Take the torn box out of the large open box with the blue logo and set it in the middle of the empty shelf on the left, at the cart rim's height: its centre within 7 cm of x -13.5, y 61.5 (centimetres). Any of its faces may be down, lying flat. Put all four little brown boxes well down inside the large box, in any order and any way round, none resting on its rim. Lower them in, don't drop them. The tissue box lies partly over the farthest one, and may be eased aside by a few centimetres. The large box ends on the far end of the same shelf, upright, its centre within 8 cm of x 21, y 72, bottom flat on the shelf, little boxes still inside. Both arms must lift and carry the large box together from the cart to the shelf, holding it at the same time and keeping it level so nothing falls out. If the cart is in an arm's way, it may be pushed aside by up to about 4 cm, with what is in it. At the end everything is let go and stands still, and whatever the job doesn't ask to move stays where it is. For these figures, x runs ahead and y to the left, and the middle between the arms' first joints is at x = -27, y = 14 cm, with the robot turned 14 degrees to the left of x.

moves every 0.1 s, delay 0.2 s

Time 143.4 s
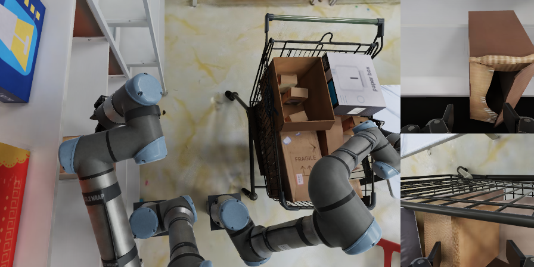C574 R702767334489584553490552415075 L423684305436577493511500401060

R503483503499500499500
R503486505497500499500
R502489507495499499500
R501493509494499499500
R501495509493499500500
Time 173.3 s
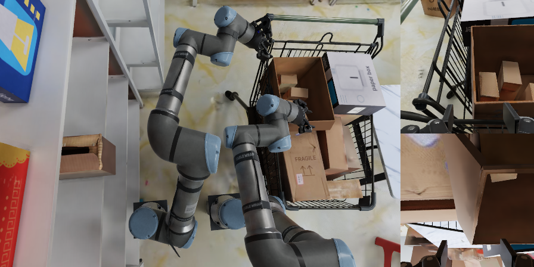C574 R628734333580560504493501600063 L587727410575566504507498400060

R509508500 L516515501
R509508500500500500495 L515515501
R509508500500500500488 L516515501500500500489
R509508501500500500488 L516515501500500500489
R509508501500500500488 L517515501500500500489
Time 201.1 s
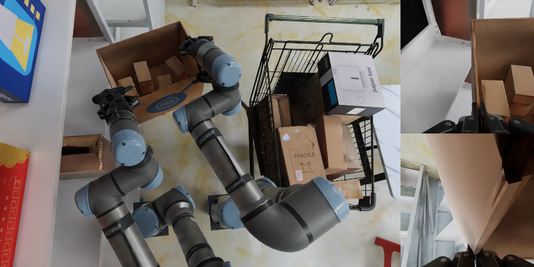C574 R497689394465557574410499457005 L437689335466564569590501543005

R495502502500498500496 L498502500
R495501502 L498501499500499500496
R495501502 L498501499
R495501502 L498501499
R496501502 L498501499500499500496
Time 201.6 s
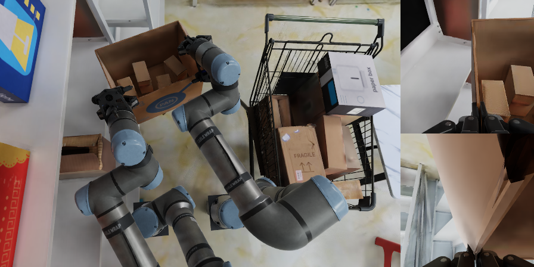C574 R495689395464557573410499456005 L437689335465564569590501544005

R495501502 L498501499
R495501503500499500496 L498501499500498500496
R496501502 L498501500
R497501502
R499502502
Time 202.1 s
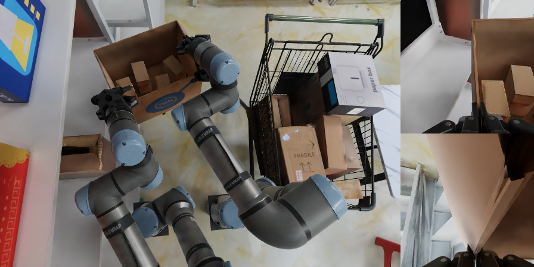C574 R494689395463557573411499455005 L436689334465564568589501545005

R499502501
R499501501
hold
hold
hold
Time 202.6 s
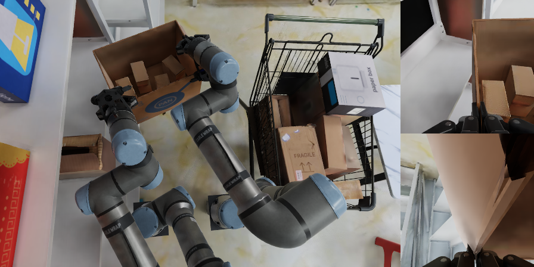C574 R493690395462557573411499455005 L436689334464564568589501546005

hold
R495500502500498500496 L498501499500499500496
R489500504500497500496 L496501498500498500496
R484500506500495500496 L493501497500496500496
R480500507500495500496 L491500497500495500496
R477501507500494500496 L490500496500494500496
R476501508500494500496 L489500496500494500496
R476501508500494500496 L489500496500494500496
R476500508500494500496 L489500496500494500496
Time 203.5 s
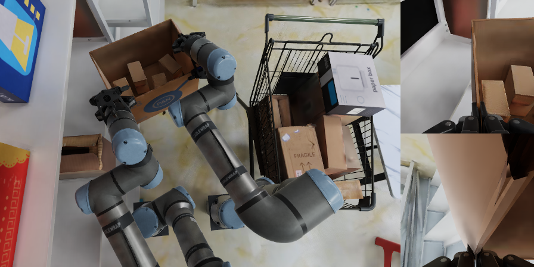C574 R489690397459557571413499451005 L434690334461564567587501549005

R481500506500496500496 L491499497500495500496
R481500506500496500496 L491499497500495500496
R481500506500495500496 L491499497500495500496
R479500506500495500496 L490499497500495500496
R478500507500494500496 L490499497500494500496
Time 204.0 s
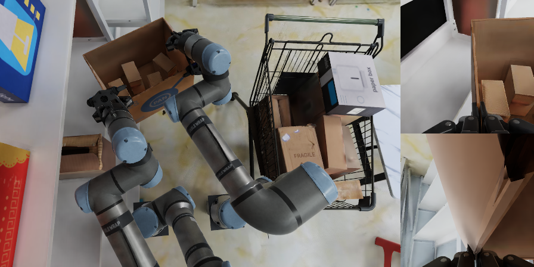C574 R482690399455557569416499446005 L431690333458564564584501554005

R477501507500494500496 L489499497500494500496
R476501507500494500496 L489499497500494500496
R476501507500494499496 L489499497500494500496
R476501507500494499496 L489499497500494501496
R482501506500496499496 L491499498500495501496
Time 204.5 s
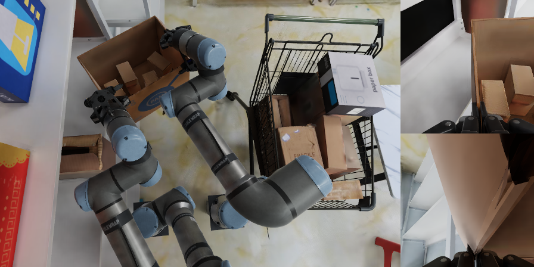C574 R476690401451557566419499441005 L428691332455564562581500559005

R481501505500496500496 L491498498500495501496
R481501505500496500496 L491498498500495501496
R479501506500495500496 L491498497500494500496
R478501506500495500496 L491498497500494500496
R477501506500494500496 L490499497500494500496
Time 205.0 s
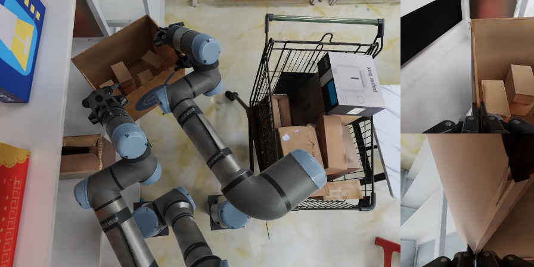C574 R469690403448557563422499437005 L426691332451564559578501563005

R476501506500494500496 L490499497500494500496
R476501507500494500496 L490499497500494500496
R476501507500494500496 L490499498500494500496
R481501505500496500496 L492499498500495500496
R481501505500496500496 L492499498500495501496
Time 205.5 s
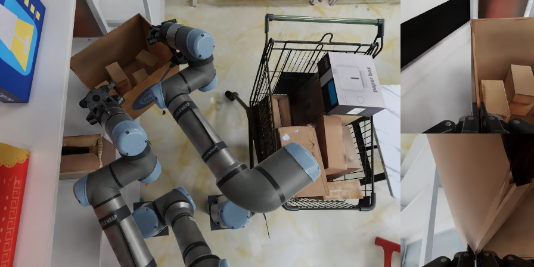C574 R462691405444557560427499432005 L423691331448565556574501567005

R481501505500496499496 L492499498500494501496
R479501505500495499496 L491499498500494501496
R478502505500495499496 L491499498500494501496
R477502505500494500496 L491499498500494500496
R476502505500494500496 L491499498500494500496
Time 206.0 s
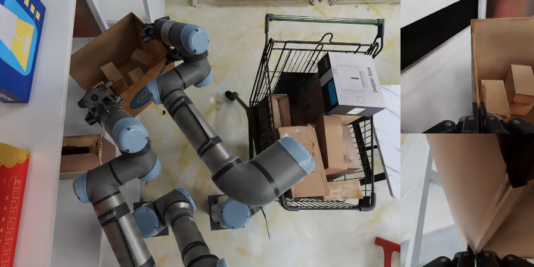C574 R456691407441557557430499429005 L421691331445565553570501571005

R476502506500494500496 L491498498501494500496
R475502506499494500496 L491499497500494500496
R481501504499496500496 L492499498500495500496
R481501504500496500496 L492499498500495501496
R481502504500496500496 L492499498500494501496
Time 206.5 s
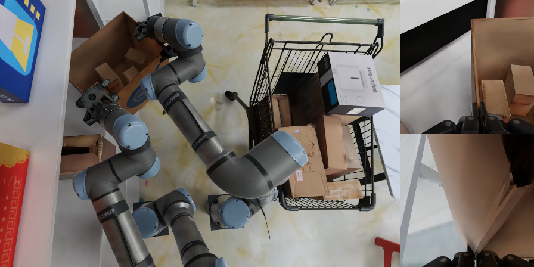C574 R449691408438557553435499424005 L418691330442565550566501575005

R479502504500495500496 L492499498500494501496
R477502505500495500496 L492499498500494500496
R476502505500494499496 L492499498500494500496
R476502505500494499496 L492499498500494500496
R476502505500494499496 L492500498500493500496
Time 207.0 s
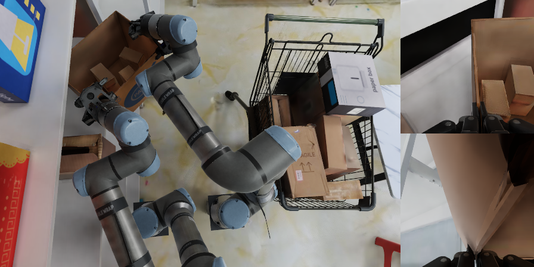C574 R443691409435557550438499421005 L416692330439564547562501579005

R476502504500494500496 L492500498500493500496
R481502503500496500496 L493499498500495501496
R481502503500495500496 L493499498500495501496
R480502503500495500496 L493499498500495501496
R479503503500495500496 L493500498500494500496
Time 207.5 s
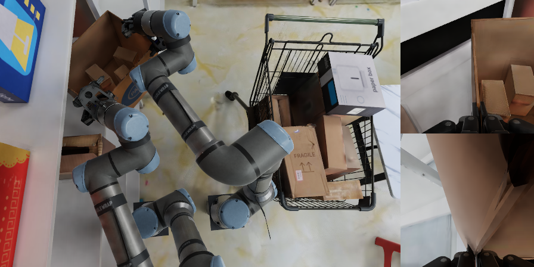C574 R436692411432557546443499418005 L414692330437565543557501582005

R477503503500494500496 L493500498500494500496
R476503503500494499496 L493500498500493500496
R476503503500494499496 L492500498500493500496
R475503503500494499496 L492500498500493500496
R475503503499494500496 L492500498500493501496
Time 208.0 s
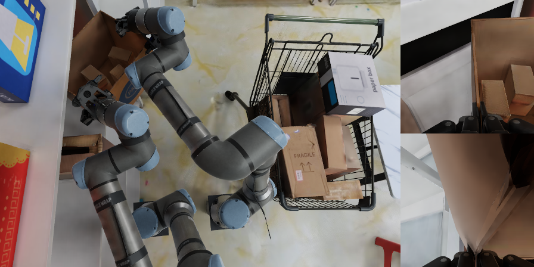C574 R430692411430557542448499414005 L412693330435565539552501585005

R481503503499496500496 L494499498500495501496
R481503503499495500496 L494500498500495501496
R481503502500495500496 L494500498500495500496
R479503502500495500496 L494500498500494500496
R478503502500494500496 L494500498500493500496
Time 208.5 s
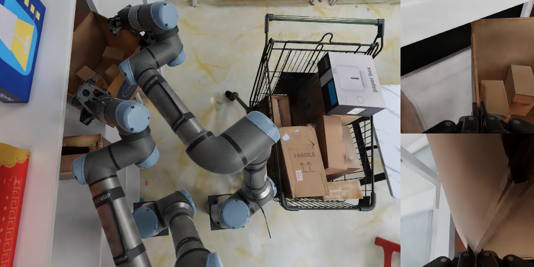C574 R423693412427557538453499411005 L411693330432564535547501588005

R477503502500494500496 L493500498500493500496
R476503502500494499496 L493500499500493501496
R476504502500494499496 L493501499500493501496
R475504502500494499496 L493501499500493501496
R481503502500495500496 L495500498500495500496
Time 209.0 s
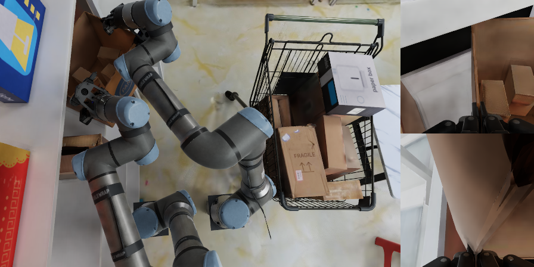C574 R416693413425557533459499409005 L409694329430564531541501591005

R481503502500495500496 L495500498500495500496
R480503501500495500496 L495500499500495500496
R479504501500495500496 L494501499500494500496
R477504501500495500496 L494501499500493500496
R476504501500494500496 L494501499500493501496
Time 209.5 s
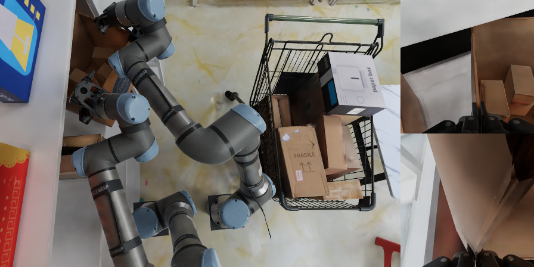C574 R409694413423557528465499406005 L407694330429564527536501593005

R476504501500494499496 L494501499500493501496
R475504501500494499496 L494501499500493501496
R476504501500494499496 L493501499500493500496
R481504501500495500496 L495500499500494500496
R481504501500495500496 L495500499500494500496
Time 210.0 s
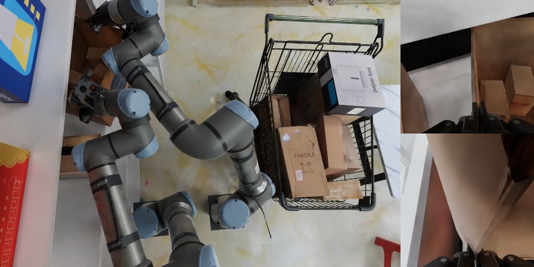C574 R402695413421557524471499404005 L406695330427564522530501595005

R482504501500495500496 L495500499500495500496
R481504501500495500496 L495500499500495500496
R481504501500495499496 L495501499500495501496
R482504501500496499496 L495501499500495501496
R483504501500496499496 L495501499499495501496
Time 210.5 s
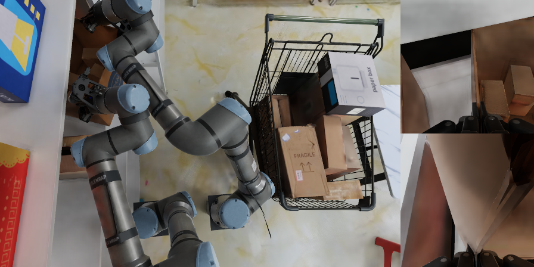C574 R396695413420557519476499403005 L404696330426564518524500597005

R485504501500496500496 L495500499499495500496
R486504501500497500496 L496500499499495500496
R488504501 L496500499500496500496
R489503501500498500496 L497500499500496500496
R490503501500498499496 L497500499500497500496
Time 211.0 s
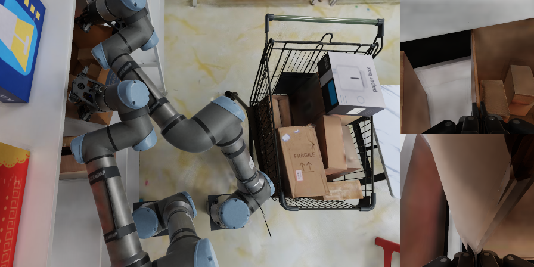C574 R391696413419557515481499402005 L403696330425564515520501598005

R491503501 L497499499
R492503501500498499496 L497499499500497501496
R493503501 L497499499
R495503501 L498499498
R496504501 L498500498
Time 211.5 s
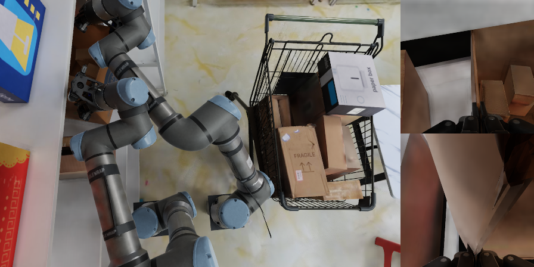C574 R388696413419557513483499401005 L402697330425564513517500599005

R497505501500499500496 L499501498
R497506501 L499502498
R498506502 L499503498
R498506502 L499503498
R498505502 L499503498499499500496
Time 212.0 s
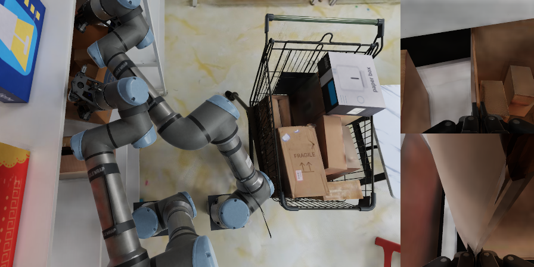C574 R387697412419557512485499401005 L402697330424564512516500599005

R498505502 L499503498
R498505502 L499503498
R498505502500500500496 L499503498
R499505502 L499503498
R499506502 L499504498499498500496
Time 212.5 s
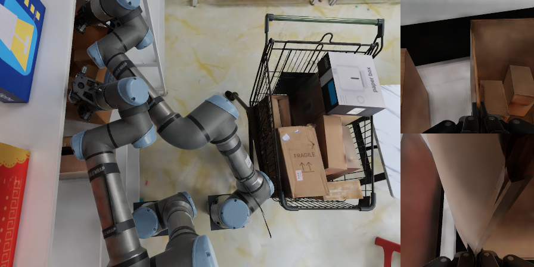C574 R386698412419557512485499401005 L402698331424564512515500599005

R499505502500499499496 L499503498
R499505502 L499503498
R499504502 L499502498
R500504502 L499501498
R500503502 L499500498
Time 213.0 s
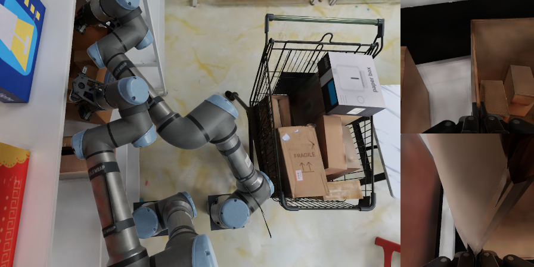C574 R385699412419557511486499401005 L402699331424564510514501599005

R500503502 L499500498
R501502502 L499500498
R501502502 L499500498
R501502502 L499499498
R501502502 L499499498
R501502502 L499499498
R501502502 L499499498
R501502502 L499499498
R501502502 L499499498
R501502502 L499499498
R501502502500501500531 L499499498500500500531
R501502502500501500531 L499499498500500500531
R501502502500501500531 L499499498500500500531
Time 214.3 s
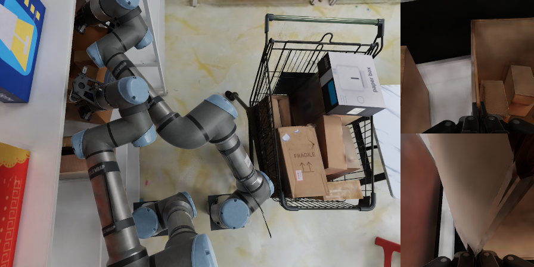C574 R385699412419557510487499401005 L402699331424564510514501599005

R501502502500501500531 L500500498500500500531
R500502499500500500523 L500500499500500500520
R499502498500500500509 L500500500500500500505
R499501498
R499499498
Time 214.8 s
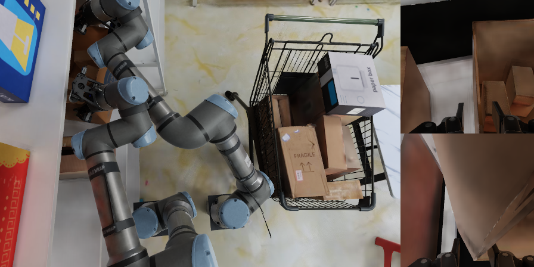C574 R385700413419557511486499401035 L402699330424564510514501599036

R499497498
R499497499
R500498499
hold
hold
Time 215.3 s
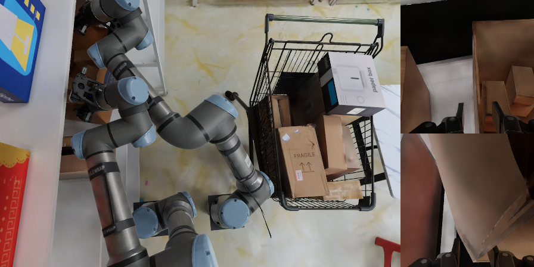C574 R385700413419557511486499401035 L402699330424564510514501599036

R505496500 L505496499
R510494499 L509492498
R515491499 L514489498
R519490499 L517486497
R520488499 L518485497
R521488498 L519484497
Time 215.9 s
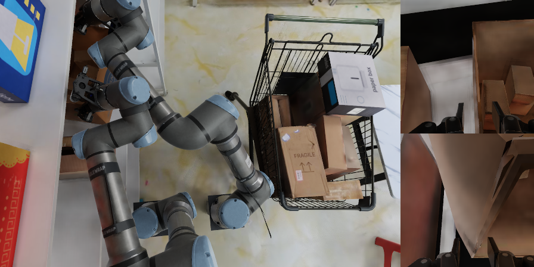C574 R387698412419557511486499401035 L403698330424564510514501599036

R521487498 L519483497
R521487498 L519483497
R522487499 L519483497
R522488499 L519483497
R517491499 L515487498
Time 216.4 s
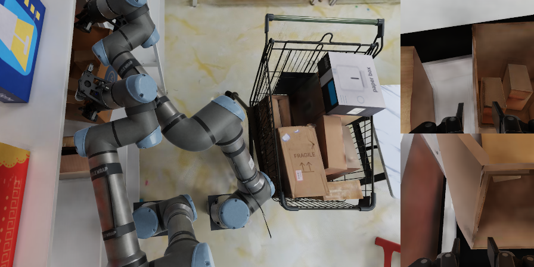C574 R392694411419557511486499401035 L409693329424564510514501599036

R512495500 L510491499
R507498500 L506495499
R504500501 L503497499
R503501501 L501499500
R502501501 L501499500
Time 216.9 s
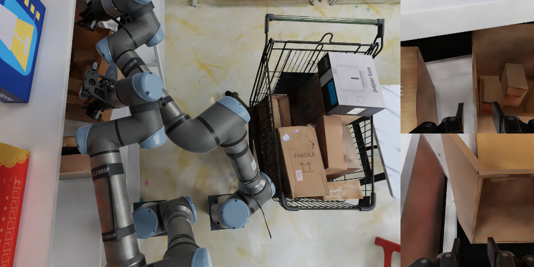C574 R397691411419557511486499401035 L413690329424564510514501599036

R502501501
hold
hold
hold
hold
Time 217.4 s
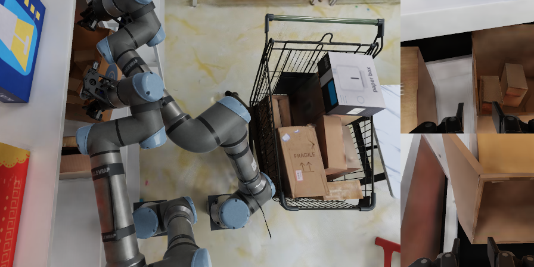C574 R397691411419557511486499401035 L413690329424564510514501599036

hold
hold
hold
hold
hold
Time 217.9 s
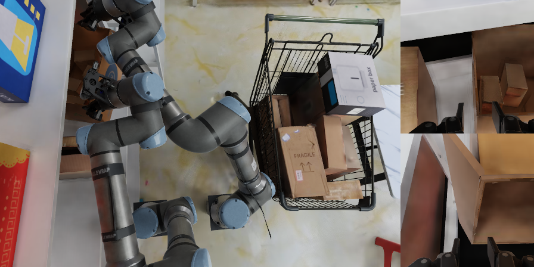C574 R398691411419557511486499401035 L413690329424564510514501599036

hold
hold
hold
hold
hold
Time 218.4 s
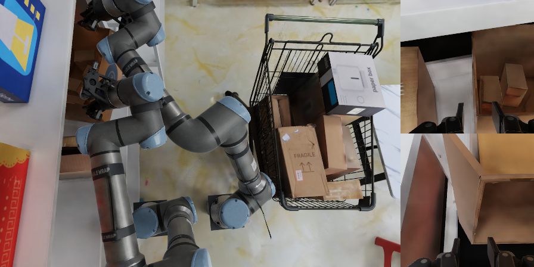C574 R398691411419557511486499401035 L413690329424564510514501599036

done
